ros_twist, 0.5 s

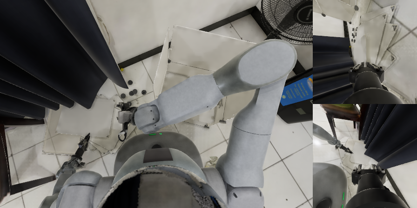R 296 190 475, 26 55 -79, 96 -2 29, 51. L 220 497 53, 86 -21 -46, -46 6 -89, 11. Camera 136 5 1243, 24 -1 -97, -4 -100 0

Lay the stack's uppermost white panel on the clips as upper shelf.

right_twist: {linear: {x: 0.000, y: 0.000, z: 0.000}, angular: {x: 0.00, y: 0.00, z: 0.00}}
right_gripper: {position: 0.050}
left_twist: {linear: {x: -0.074, y: -0.106, z: 0.090}, angular: {x: -0.01, y: -0.16, z: 0.38}}
left_gripper: {position: 0.000}
